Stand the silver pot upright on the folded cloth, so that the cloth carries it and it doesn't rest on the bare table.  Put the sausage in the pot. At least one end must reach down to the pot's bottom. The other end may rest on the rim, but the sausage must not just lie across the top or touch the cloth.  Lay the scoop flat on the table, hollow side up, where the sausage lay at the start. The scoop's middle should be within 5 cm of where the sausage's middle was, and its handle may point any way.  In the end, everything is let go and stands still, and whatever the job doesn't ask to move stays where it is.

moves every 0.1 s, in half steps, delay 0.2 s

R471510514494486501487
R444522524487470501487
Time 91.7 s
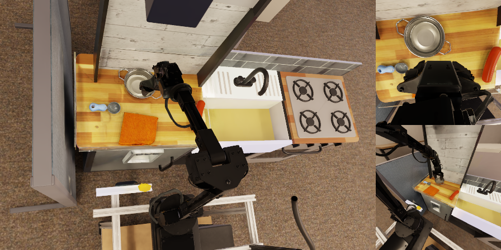C563 R546688337506599512400506501050

R421536535483460503492
R406548537480454503500
R427554524483466503500
R450554512489478502500
R476534500493488500500
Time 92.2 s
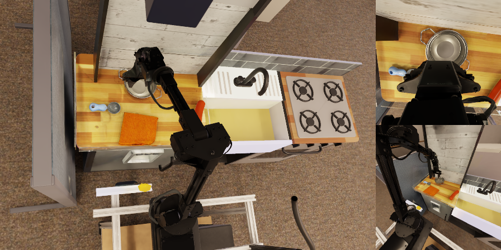C563 R533694345501600505403503476037

R490512498496494499500
R492502497
R493502495
R495502494
R495502494
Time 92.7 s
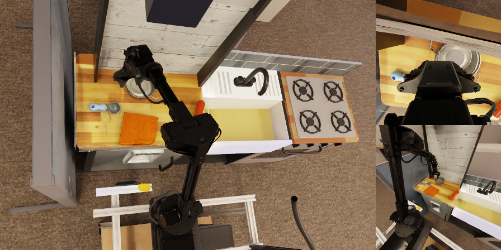C563 R529699347501600502405501470037

R497504493
R498502496
hold
hold
hold
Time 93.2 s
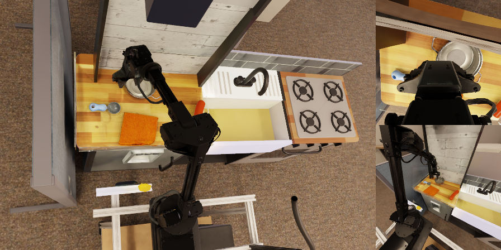C563 R529700347501600501405501469037

R498518496
R498534496
R499540494
R500538497
R500530497
R500520500
R500512500502502501464
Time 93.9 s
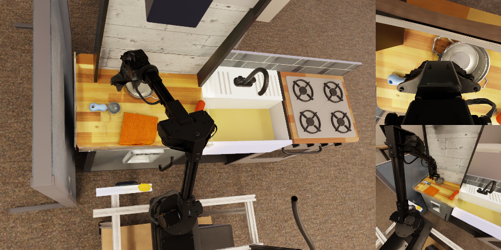C563 R528705346501600501405501468037

R499508502502500501464
R500504500502500501479
R502502501502502501492
R500504503502502501492
R502502501502502501492
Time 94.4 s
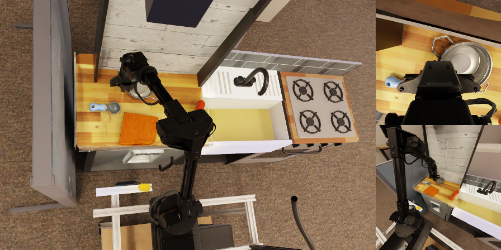C563 R528707346501600501405501468009

R502502501
hold
hold
R501474488500504500492
R502448477500506500492
R504438439498530499492
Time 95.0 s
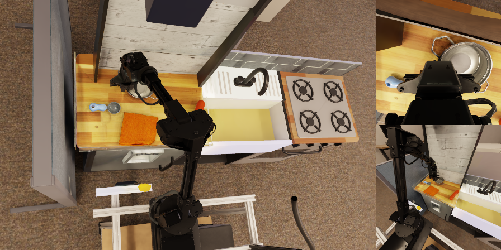C563 R528707346500600501405501468009

R502432411503554500492
R502448399503554500492
R502464403503548500492
R502488431503532500492
R499506456504516501492
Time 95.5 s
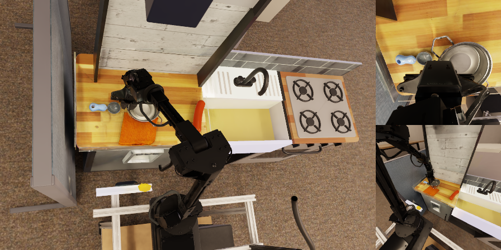C563 R529699327501600497400501506009

R499506480503508500492
R499496494
R498490503
R499490504
R499490504
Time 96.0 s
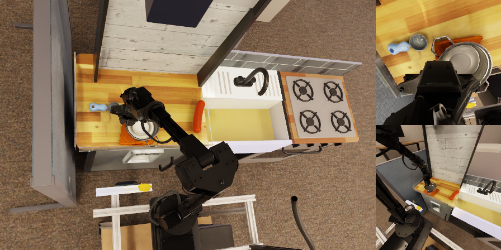C563 R529700318501600497402501519009

R498490503
R499492502
hold
hold
hold
hold
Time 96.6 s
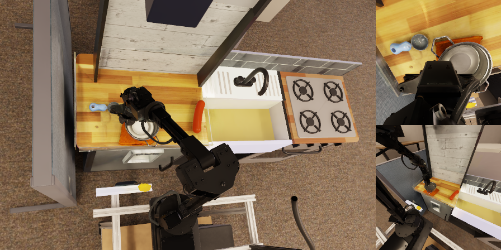C563 R529699318500600499402500519009

R502514501
R503530502
R503534502
R504534498
R504528498
R504522498
R504514498498500499515
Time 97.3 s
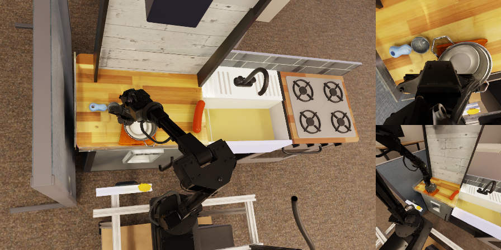C563 R529703319499600501402499519009

R504510498498500499515
R504508501498500499511
R504506501
R503506500
R503506500
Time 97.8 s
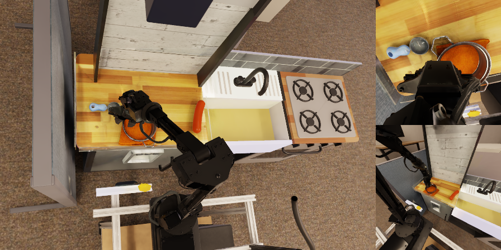C563 R529705319499600501402499519023

R504506498
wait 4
R512472504503500500500
R524440507
R570446515512500496511
R611458527524502497511
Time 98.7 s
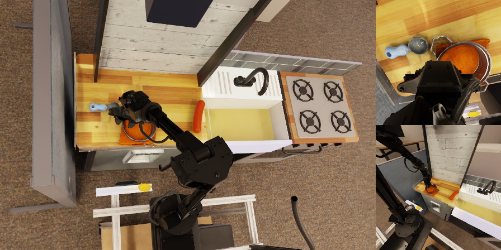C563 R529704318500600500402500518023

R635476527522506496507
R637482528524506497500
R638486526524508497500
R640488523522510496500
R627492521521510498500
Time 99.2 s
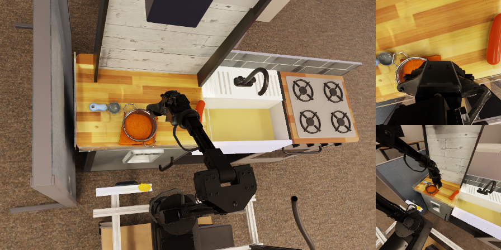C563 R552697324502599515401500515034

R617494518520510499500
R582512511513508499500
R556526507508508499500
R525520503
R510508500
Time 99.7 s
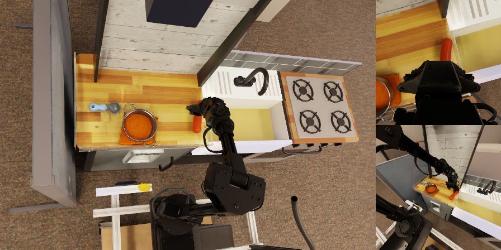C563 R582696329507594534401501517034

hold
hold
R504520498
R504540498
R503548492
R501544496
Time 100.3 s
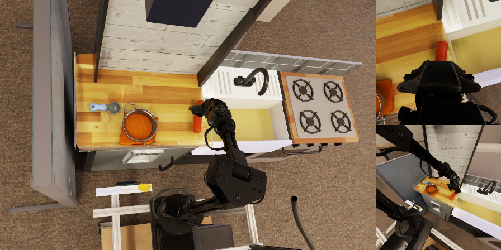C563 R585700330508593536402501517034

R501532496
R499524494
R502512497499502502466
R501504498499502502466
R501502498499502502475
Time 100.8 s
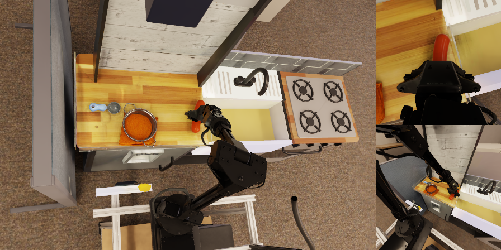C563 R585708330507594535402501518030

R503500500500502500475
R501502498500502500475
hold
R486470492497496500490
R472440488494492501490
R429430472482470497490
R395430465474448492490
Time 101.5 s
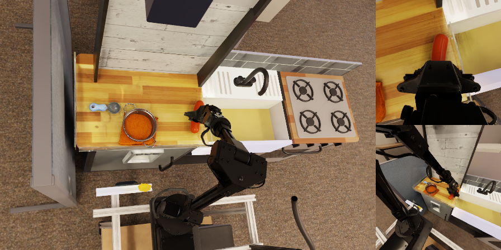C563 R584707328506595532402500518026

R368440461471438492490
R365450459470436494490
R374460460472440495490
R382466466477444494490
R409488473483460496490
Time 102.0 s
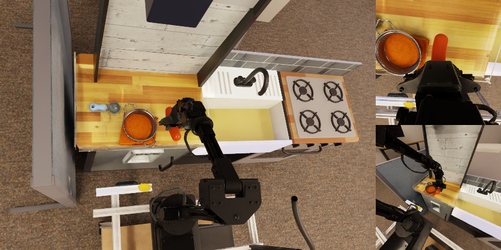C563 R558695316501600504403502477026

R433506480490472498490
R466506489494486498490
R485502494498494499490
R493496500
R494496498
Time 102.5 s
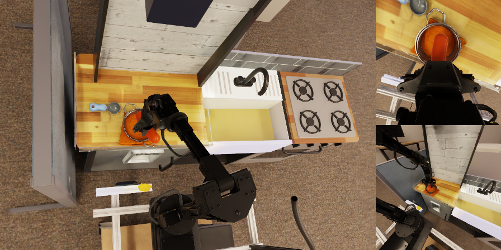C563 R543693311504600494412500452026

R496496499
R494496501
R494496501
hold
hold
hold
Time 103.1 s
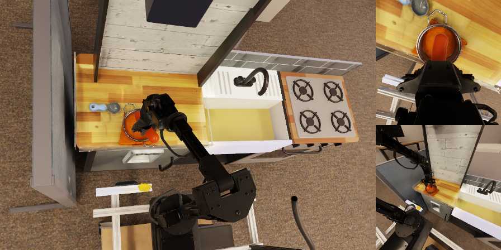C563 R542693311504600495412501452025

hold
R502516504
R505534511
R505542506
R506540502
R504528501
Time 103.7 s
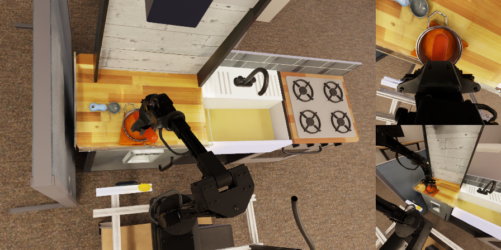C563 R542696312504600495413500452025

R504522498
R504516498498500499515
R504510498498500499515
R503506500500500500512
R503506500
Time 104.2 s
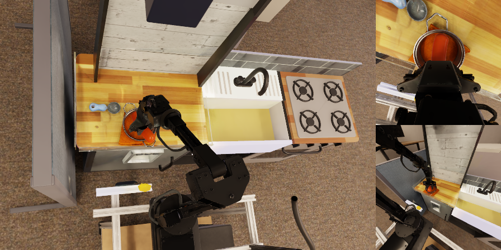C563 R541700313503600495413500451032

R503504500
R503504500
R503504500
R503504500
hold
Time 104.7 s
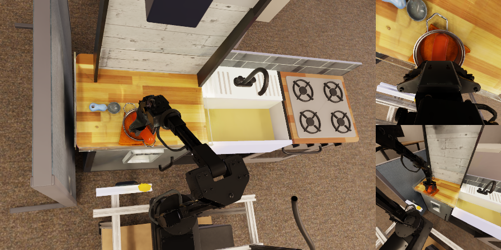C563 R541700313503600495413500451039

hold
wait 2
R488476506500496500500
R476452510500492500500
R456456521502466504500
R438468532505440506500
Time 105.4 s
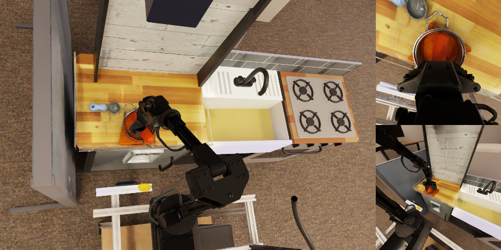C563 R541701313504600494413500451039

R432482531502434504500
R432492528500434503500
R432502528500434503500
R432504528500434503500
R433508526500434503500
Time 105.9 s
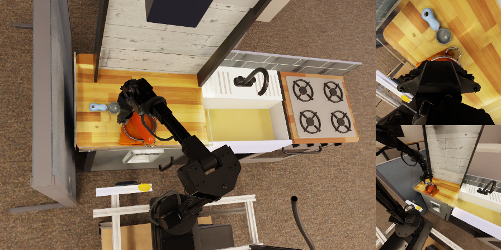C563 R528694321503600499448500415039

R433512526500434503500
R445522520500448503500
R455528515499464502500
R474520506499482502500
R487506501499494502500
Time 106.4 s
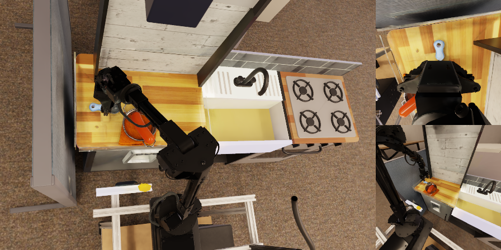C563 R514698328502600501499501400039

R491496499
R491496499
R491494499
R491496499
R493496500
R497496500
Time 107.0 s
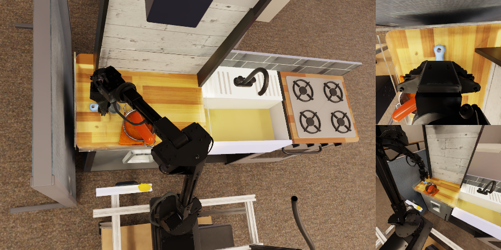C563 R512700328502600500504500400039

hold
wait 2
R502522497
R503546495
R503552495
R506552492
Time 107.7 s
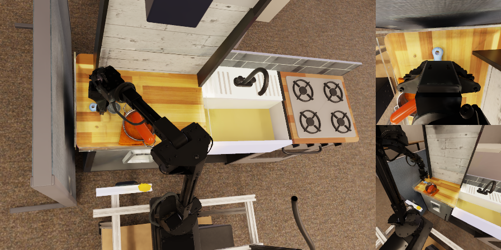C563 R511700329500600502505502400039

R505540493
R506528495
R505518496498502499461
R503512495498502499461
R503510495498500499476
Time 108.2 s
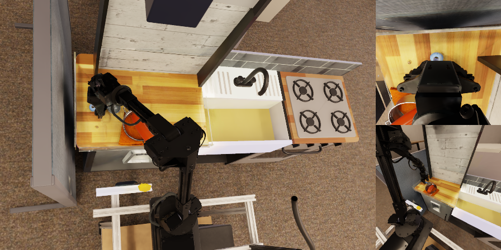C563 R511709329500600502505502400032

R502506497498500499480
R505506496498502499480
R505508496498502499480
R503508495
R504506498
R504506498
R502504497
R501504498
R501504498
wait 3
R503466500
R503430500500504500490
R547414503502516501490
R586410514505524503490
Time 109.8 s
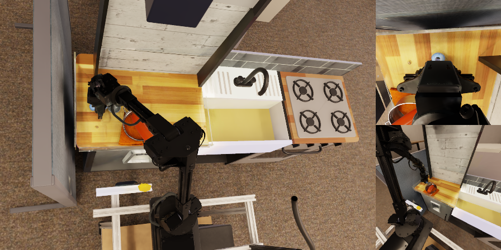C563 R511708328501600500505500400021

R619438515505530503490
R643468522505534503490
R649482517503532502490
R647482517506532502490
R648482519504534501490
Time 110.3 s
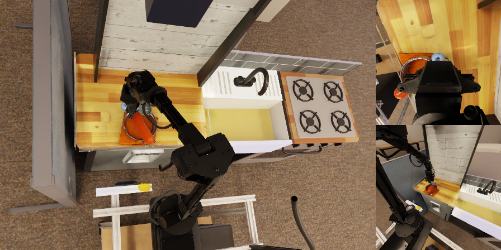C563 R535698328502600497487498401021

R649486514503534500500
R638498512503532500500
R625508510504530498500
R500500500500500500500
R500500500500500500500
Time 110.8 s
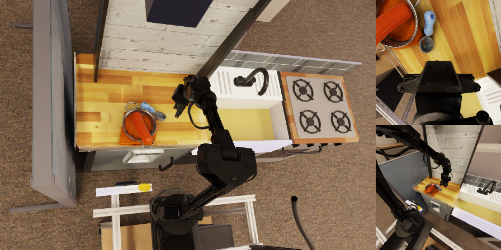C563 R568697331500600499463500407000

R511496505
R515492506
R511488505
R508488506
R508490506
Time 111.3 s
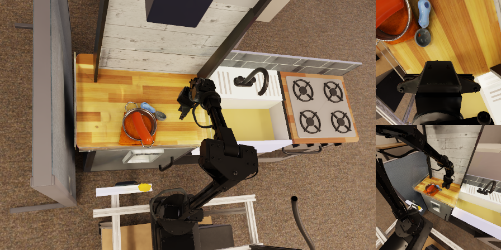C563 R570699330500600498462498408000

R489490502487482515521
R470492498469462530521
R462500495460456536515
R462502498460456536500
R461500497460454536500
R458500497462452537500
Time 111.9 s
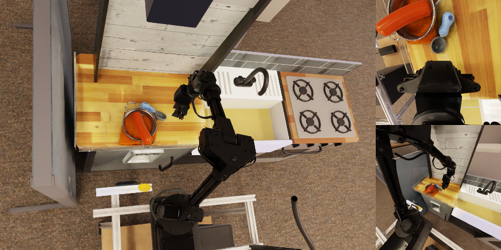C563 R564699328483595473490472405021

R474500502478474521500
R489502505494492505500
R493494503
R496492502
R494494501
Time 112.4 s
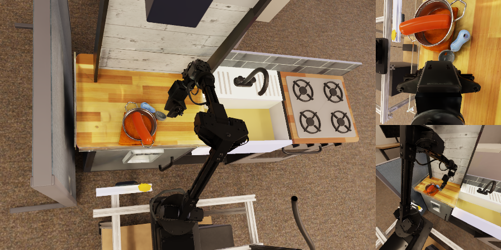C563 R560700327475583450517453413021

R495494504
R496494502
R497496500
hold
hold
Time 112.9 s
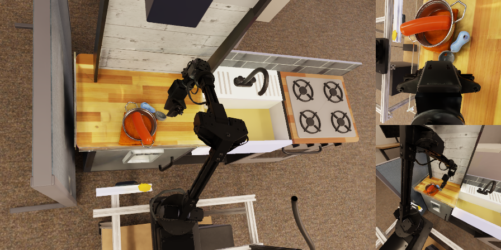C563 R559700327475583450518453414021

R491512491497498500500
R484526484
R484532481
R488536479
R493528483
R496522485
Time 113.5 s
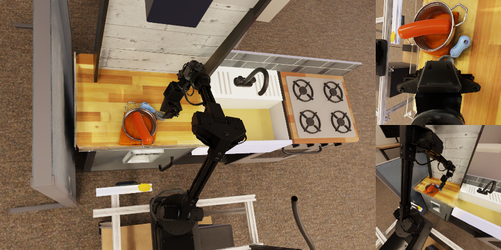C563 R557703326475582449520453414021

R497514490499500502479
R497510493499500502479
R498508496498500499492
R500508497
R501508496
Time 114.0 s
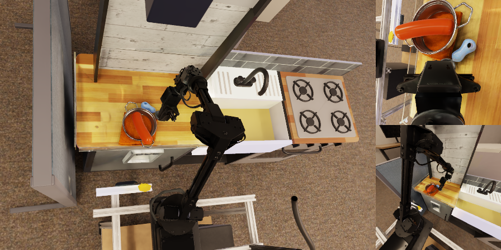C563 R556705324474582449522453414004

R501508496
R501508496
R500506497
R501506498
R501504498
R501504498
R500502500500500500517
R500502500500500500517
R500502500500498500512
R500494500
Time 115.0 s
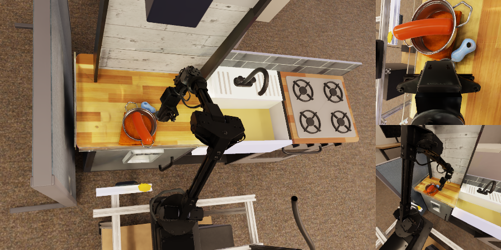C563 R556706324474582449521453414008

R500494500
R500496500
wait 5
R512496501503500500500
R524494504506500499500
R538498505519496494500
R547504506534490487500
R553502508543488484500
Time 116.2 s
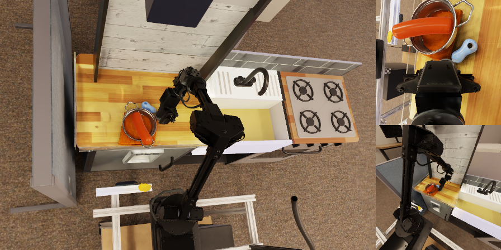C563 R556707323475582448521453415020

R559500507549488483500
R560500505549488483500
R557500506549488483500
R545500505536492486500
R535498503524496490500
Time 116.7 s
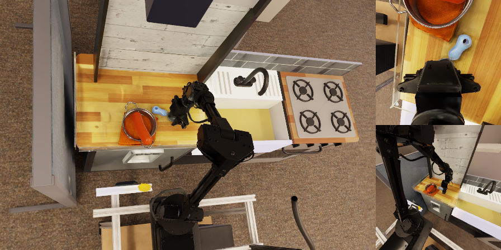C563 R567709325493599484531487406020

R522472503515504493500
R513444502505512496500
R487442515504540498524
R464456526504566498524
R455474532504564498513
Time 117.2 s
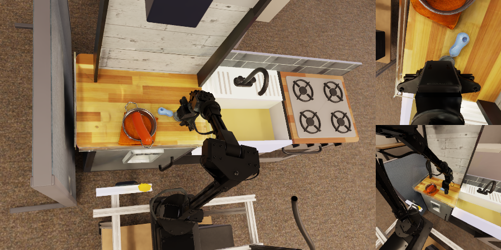C563 R572705325499600498525499403025

R444488531503554500500
R466494520501528498500
R490496508
hold
R505498503
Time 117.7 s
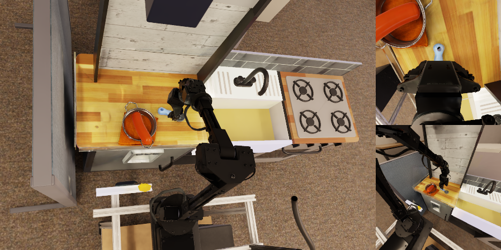C563 R563699330499600501479501402043

R505498503
R505498503
R503500502
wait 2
R494504498492502501500
R486508495485504504500
R486524495485504504500
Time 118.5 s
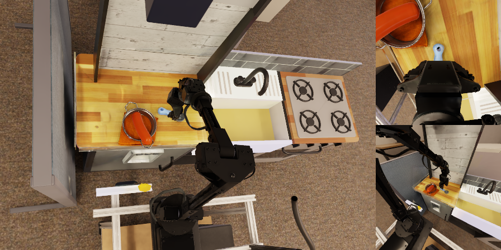C563 R563699330500600500479500402043

R486536495489502505500
R488540496494502505500
R491544499
R492534501
R494524498
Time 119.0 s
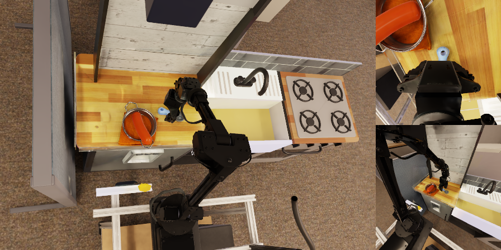C563 R562706329499599489477489403043

R493512500502500501460
R494508501502500501460
R493504503502500501472
R493502503502500501481
R493504500500500503481
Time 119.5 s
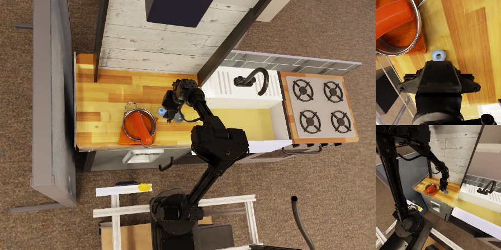C563 R562709330499599490478490403020

R494504498500500503481
R494504498
R494504501
R494502501
R496502502
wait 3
R512468501504506498490
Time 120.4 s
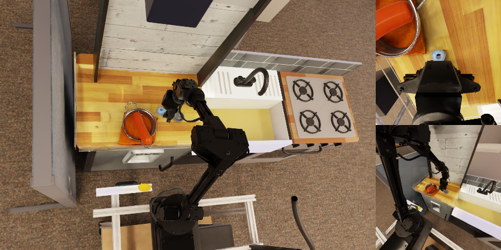C563 R561709330498600491477490403020

R525438503508512496490
R561438506522532489490
R600448511537552482490
R597486505529544483490
R576512500518532488490
R541512494507516493490
R523502492501506496490
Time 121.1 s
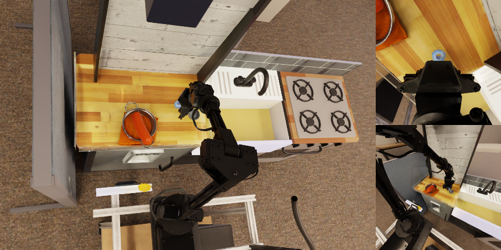C563 R573702333506599511451512414020

R516496494
R516496494
R515496496
R515496496
R511496495
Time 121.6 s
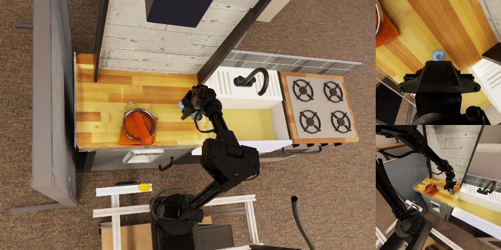C563 R576703333507599514448516416020

R507496497
R504498498
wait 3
R501514498
R500526500
R500530500
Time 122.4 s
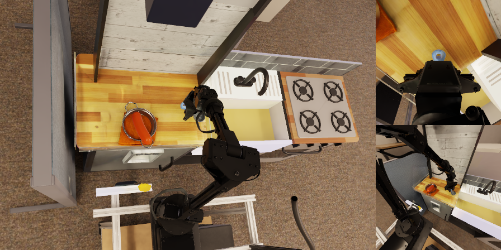C563 R577703333509599513447516417020

R500530497
R500522497
R500516500
R500508500500500500517
R500506500500500500517
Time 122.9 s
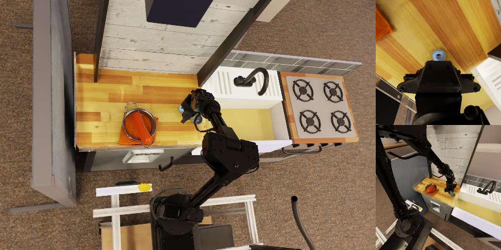C563 R577709333509599513447516417020

R500502500500500500514
hold
hold
hold
R500474500
